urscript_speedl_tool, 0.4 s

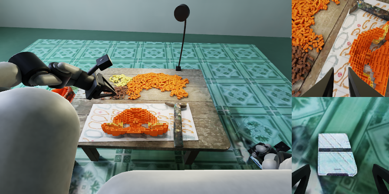R 607 774 293, 52 82 25, 43 0 -90, 89. L -130 367 389, 66 71 25, 37 -2 -93, 20. Base. Camera 500, -1 71 70, 100 1 0

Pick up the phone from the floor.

speedl(in_tool([-0.030, -0.004, 0.044, 0.00, 0.00, 0.00]), a=5) # right
rq_move(1) # right
speedl(in_tool([-0.005, -0.003, 0.003, 0.01, 0.00, 0.01]), a=5) # left
rq_move(194) # left
set_base([0.000, 0.000, 0.000])
